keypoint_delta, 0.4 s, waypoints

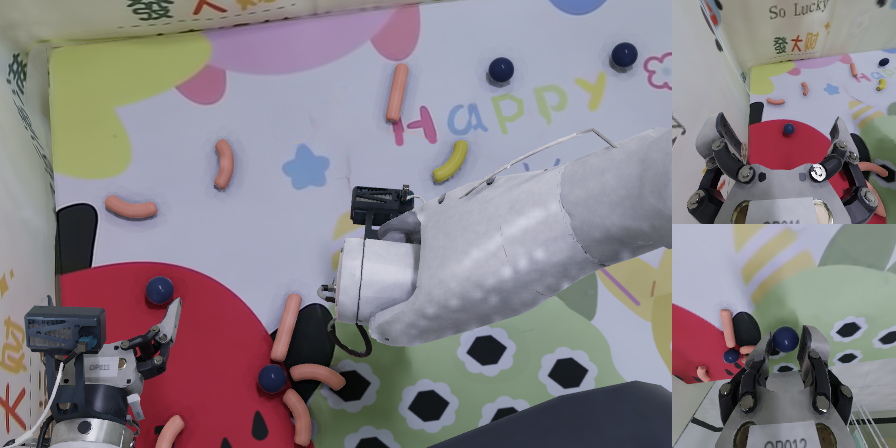R 57 965 223, 2 98 17, 100 -1 -8, 35. L -232 860 207, -1 26 96, 100 2 0, 126. Camera 1042, 0 95 32, 100 0 0

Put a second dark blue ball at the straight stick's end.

R419504544509499501488500503
